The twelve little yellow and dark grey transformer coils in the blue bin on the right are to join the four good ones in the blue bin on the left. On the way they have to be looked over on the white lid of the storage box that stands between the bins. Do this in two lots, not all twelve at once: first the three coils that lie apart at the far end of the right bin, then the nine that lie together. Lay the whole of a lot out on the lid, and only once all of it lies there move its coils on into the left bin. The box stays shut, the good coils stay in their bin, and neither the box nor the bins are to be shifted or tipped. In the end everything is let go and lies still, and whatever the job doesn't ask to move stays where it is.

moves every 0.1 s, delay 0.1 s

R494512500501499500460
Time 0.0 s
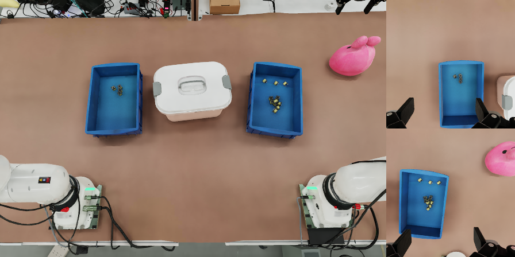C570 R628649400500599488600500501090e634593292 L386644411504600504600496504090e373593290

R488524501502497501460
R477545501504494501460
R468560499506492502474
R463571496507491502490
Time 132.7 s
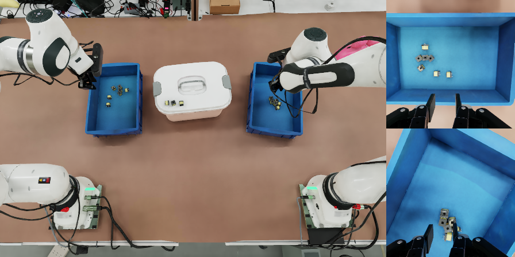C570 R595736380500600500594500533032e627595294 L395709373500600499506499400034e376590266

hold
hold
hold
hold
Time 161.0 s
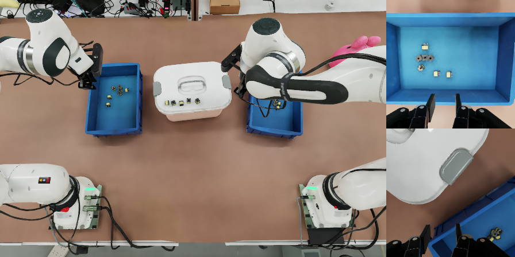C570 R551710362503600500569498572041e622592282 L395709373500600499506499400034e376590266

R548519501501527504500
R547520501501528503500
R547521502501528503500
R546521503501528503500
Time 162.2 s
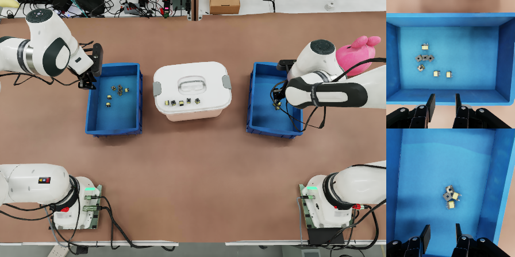C570 R598733363502600500600498499041e629591278 L395709373500600499506499400034e376590266

R504512507500507502500
R497507508500503502500
R494504509
R494503509
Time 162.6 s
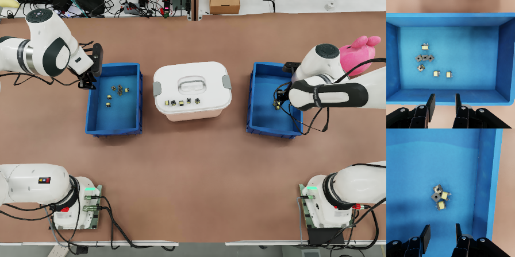C570 R602736363502600499600498492041e629591279 L395709373500600499506499400034e376590266

R494503509
R494503508
R495503507
R496502505
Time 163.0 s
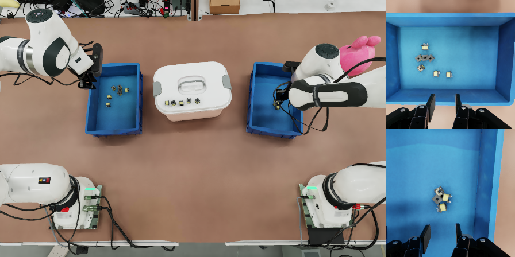C570 R601736364501600500600499492041e629591280 L395709373500600499506499400034e376590266

R497501503
R498500501
hold
R500499498
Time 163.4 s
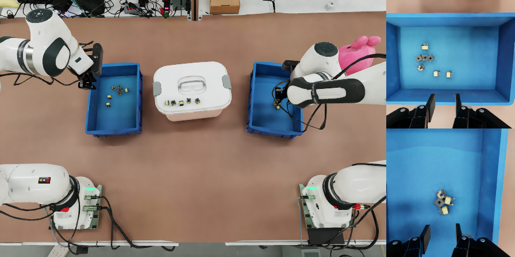C570 R601737365500600500600500490041e628592282 L395709373500600499506499400034e376590266

R500498498
R501498498
R501498498
R502498498
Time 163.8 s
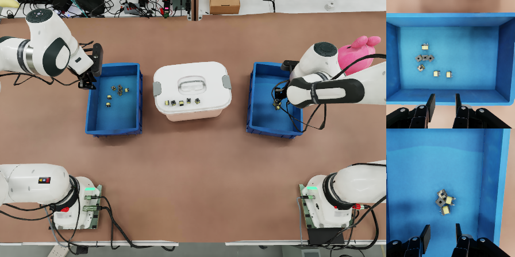C570 R600737365500600500600500491041e628592282 L395709373500600499506499400034e376590266

R502498498
R502498498
R501498498
R501498498
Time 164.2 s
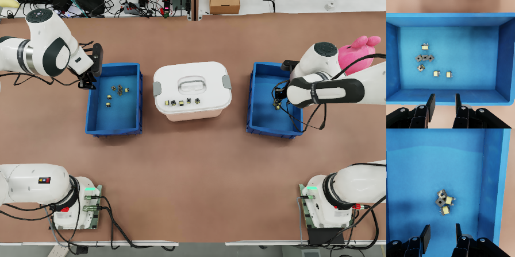C570 R600737365500600500600500491041e628592283 L395709373500600499506499400034e376590266

R501498498
R502509501500499500500
R502520503500498500500
R502532504501497500500
R501543505500497500500
R501545504499497499500
R501542504499497499500
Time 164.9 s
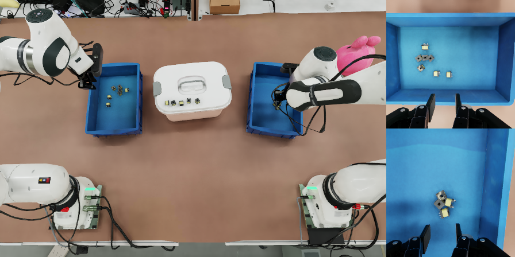C570 R601742365499600501600501493041e628592286 L395709373500600499506499400034e376590266

R501531505
R501520506
R501512507
R501507508
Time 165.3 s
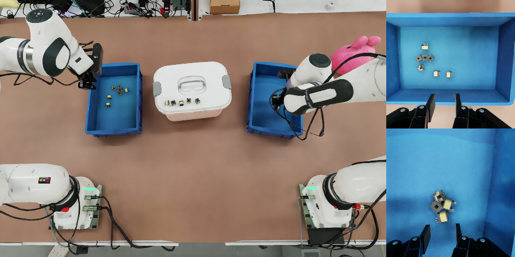C570 R601749364498600500600502494041e627594294 L395709373500600499506499400034e376590266

R501506508
R501507507
R500507505
R500506502
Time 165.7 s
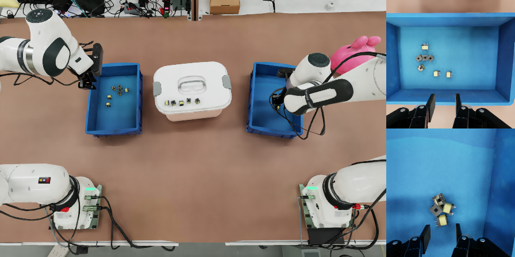C570 R601750366499600500600501496041e627595295 L395709373500600499506499400034e376590266

R499504501
hold
R499502499
R499505499
